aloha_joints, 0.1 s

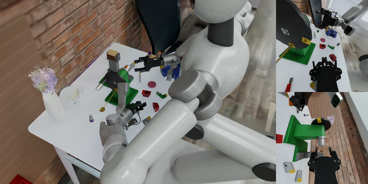R joints 15 68 -70 -108 -42 5 -38, 378 -124 156, 72 70 0, -1 1 100, 50. L joints -45 58 93 -101 -60 -1 -30, 290 33 68, 7 -90 -43, -92 -23 33, 5. Camera -76 710 983, 32 -60 -73, -88 -47 0
[-0.792, 1.015, 1.617, -1.762, -1.052, -0.023, -0.515, 0.07, 0.256, 1.189, -1.218, -1.881, -0.734, 0.092, -0.666, 0.70]

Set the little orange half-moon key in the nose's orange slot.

[-0.805, 1.003, 1.595, -1.683, -1.202, 0.047, -0.621, 0.00, 0.256, 1.189, -1.218, -1.881, -0.734, 0.092, -0.666, 0.70]
